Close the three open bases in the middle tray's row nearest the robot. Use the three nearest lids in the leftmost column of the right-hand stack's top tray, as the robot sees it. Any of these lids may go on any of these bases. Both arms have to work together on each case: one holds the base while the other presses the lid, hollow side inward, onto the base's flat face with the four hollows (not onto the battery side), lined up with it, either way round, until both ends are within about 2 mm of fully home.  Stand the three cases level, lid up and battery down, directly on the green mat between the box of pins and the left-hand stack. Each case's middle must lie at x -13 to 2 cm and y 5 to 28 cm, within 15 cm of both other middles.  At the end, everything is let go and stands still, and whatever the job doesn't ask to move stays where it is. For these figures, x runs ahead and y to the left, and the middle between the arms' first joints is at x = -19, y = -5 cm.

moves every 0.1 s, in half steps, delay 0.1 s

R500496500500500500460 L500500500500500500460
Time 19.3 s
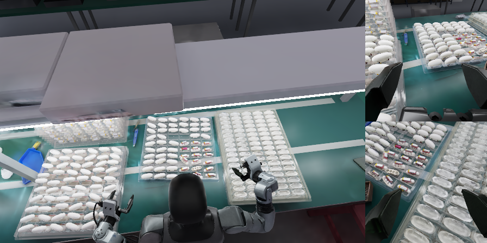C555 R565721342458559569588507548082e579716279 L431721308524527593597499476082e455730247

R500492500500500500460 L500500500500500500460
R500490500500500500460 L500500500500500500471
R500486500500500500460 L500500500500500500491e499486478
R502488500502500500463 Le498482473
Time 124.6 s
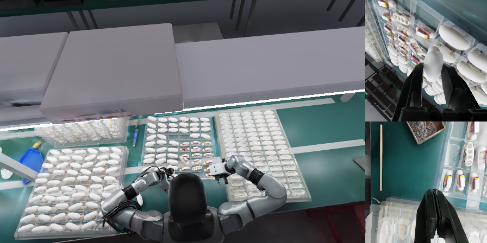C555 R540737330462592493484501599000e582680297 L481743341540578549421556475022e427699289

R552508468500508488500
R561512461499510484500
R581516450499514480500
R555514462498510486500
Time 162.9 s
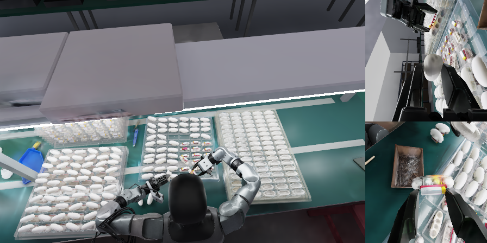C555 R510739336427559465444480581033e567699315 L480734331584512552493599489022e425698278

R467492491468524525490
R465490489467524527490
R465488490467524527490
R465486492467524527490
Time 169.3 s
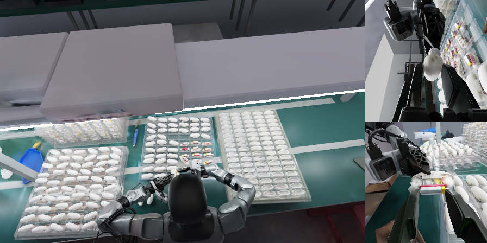C555 R489735332401505486487517598033e565713310 L486733331584510552492599493022e425700279

hold
R500500500500500500514
R500500500500500500512
R500500500500500500507
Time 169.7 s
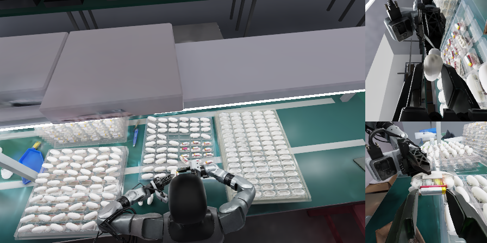C555 R488735332401505486487517598039e565713310 L486733331585510552492599493022e425700279

hold
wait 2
R516498502
R532494505
R547488507
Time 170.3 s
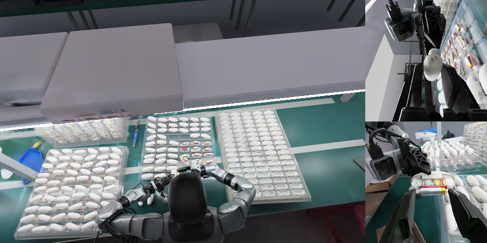C555 R489735332401504484485517598043e565712309 L486733331585510552493599493022e425700279

R554488515
R546492513
R545472513
R547452511
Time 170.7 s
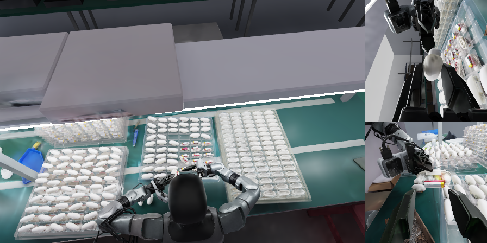C555 R496732332401504484484516597043e569709308 L486733331585510552493600493022e425700279

R535462510
R515480506
R505498507
R507502509
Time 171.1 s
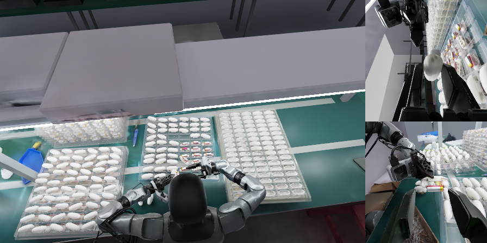C555 R501727333401503484484516597043e573705307 L486733331585510552493599493022e425700279

R507502509
R507502509
R507502509
R505502507
R503502505
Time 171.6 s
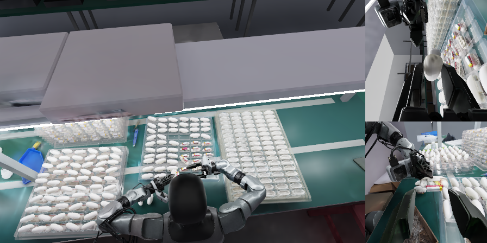C555 R501727333401503484485517597043e573705307 L486733331585510552493599493022e425700279

R502502502
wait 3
L503504494500502502500e500500500
L511510481500512512500e500496500
L518522460502524527500e498490498
L524534439506536541500e496484497
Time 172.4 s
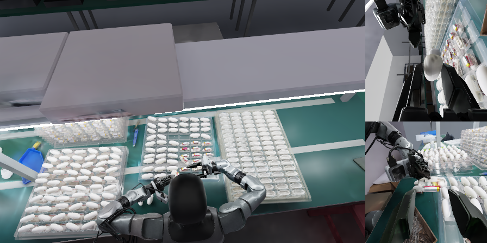C555 R501727334401504485486517598043e573705307 L487735330586514549488599493022e425700279

L520544426511546556500e497480495
L508556420515552569500e497476495
L488564423522554578500e497474495
L466568432527554585500e497472493
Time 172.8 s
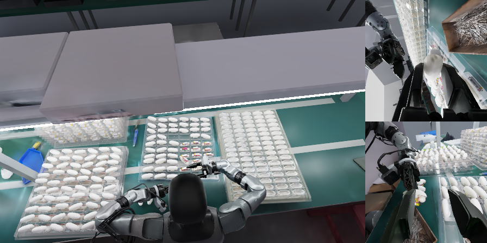C555 R501727334401504485486517598043e573705307 L488743318586542528454589506022e424696278

L445566449535550588500e499472494
L432556469539546587500e499474492
L424540492542542581500e499474492
L426524509543536574500e501478494
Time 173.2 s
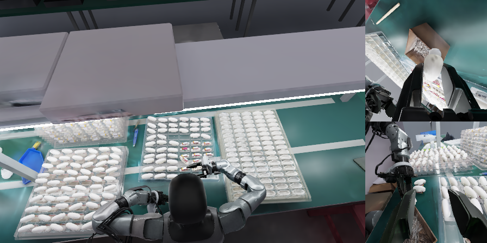C555 R501727334401504485486517598043e573705307 L478754310561578518423551538022e424691277

L432512518539528563500e501480494
L446504520533522548500e501486494
L467500517521514532500e500492498
L484498510512508516500e500496498
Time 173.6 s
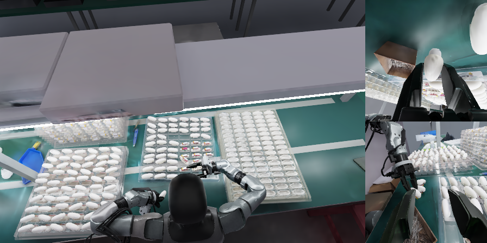C555 R501727334401504485486517598043e573705307 L467756312535590528419513558022e424688276

L496500501505502507500
L499502496
hold
hold
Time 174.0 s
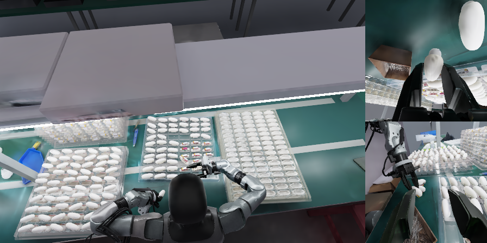C555 R501727334401504485486517598043e573705307 L466756312531590530420508560022e424687276

hold
hold
L500512500
L500524500
L500534500
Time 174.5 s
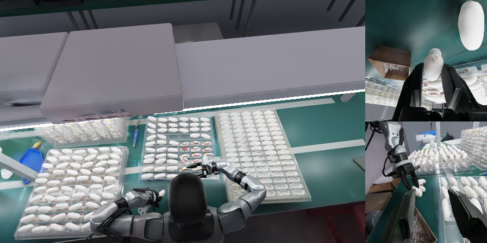C555 R501727334401504485486517598043e573705307 L466756312531590530420507560022e424688276

L498530502
L498528502
L498530502
L500526502
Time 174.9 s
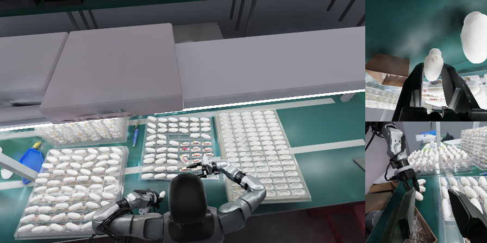C555 R501727334401504485486517598043e573705307 L466762312531590530420507560022e424692276

L498520502
L498512502
L500510500
L499508496
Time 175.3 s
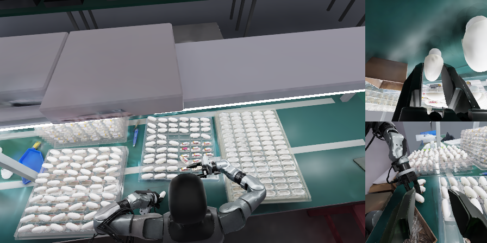C555 R501727334401504485486517598043e573705307 L466764313531590531420507560022e424694277

L499508494
L499508492496500499514
L499508494496500499514
L499504496496500499510
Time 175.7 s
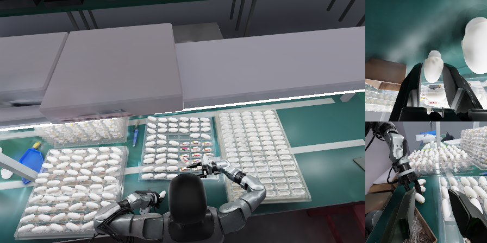C555 R501727334401504485486517598043e573705307 L466765313531590531420507559030e424695277

L504498503
L502498502
L502498502
L502498502
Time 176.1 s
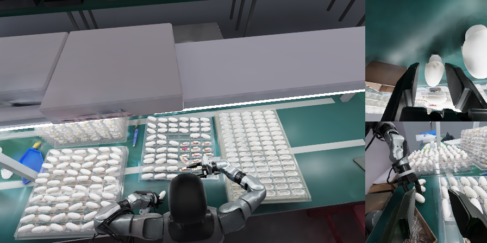C555 R501727334401504485486517598043e573705307 L466766312531590530420507560035e424695277

L502494502
L500490502
L500478502
L500470500
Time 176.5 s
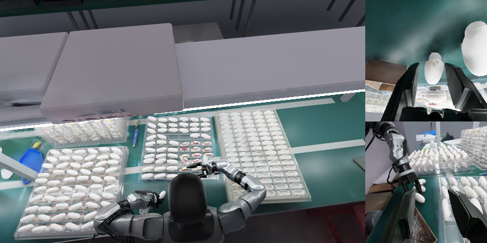C555 R501727334401504485486517598043e573705307 L466765313531590530420507560035e424694277

L502468498
L503470494
L503468494
L503466496
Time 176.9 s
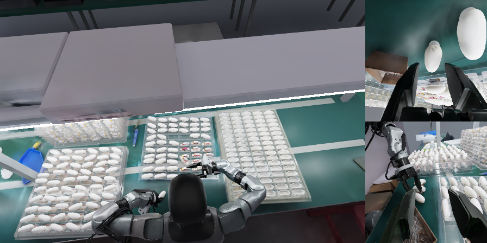C555 R501727334401504485486517598043e573705307 L465759313531590531420507560035e424690276

L503466496498502500505
L503466496
L503478496
L503490496
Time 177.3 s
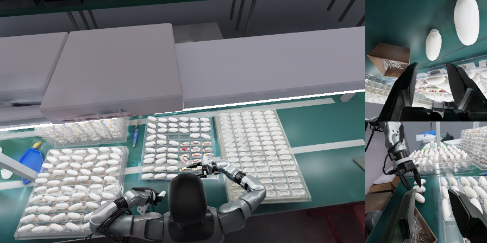C555 R501727334401504485486517598043e573705307 L466753313531590531420506560039e425686275

L501498496
hold
hold
hold
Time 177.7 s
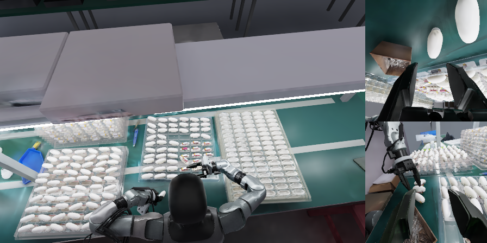C555 R501727334401504485486517598043e573705307 L466753313531590530421507560040e425685275

hold
hold
hold
hold
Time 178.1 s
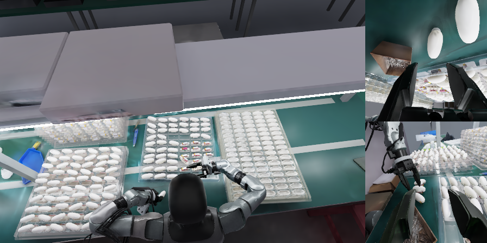C555 R501727334401504485486517598043e573705307 L466753313531590530421507560040e425685275

hold
hold
hold
hold
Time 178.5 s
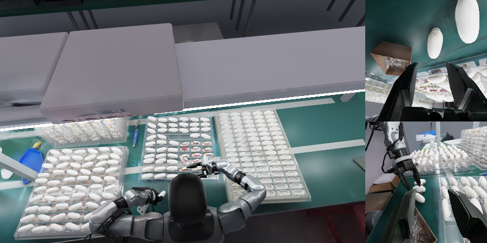C555 R501727334401504485486517598043e573705307 L466753313531590530421507560040e425685275

hold
hold
hold
hold
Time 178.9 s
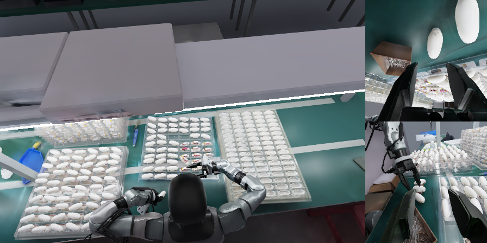C555 R501727334401504485486517598043e573705307 L466753313531590530421507560040e425685275

done
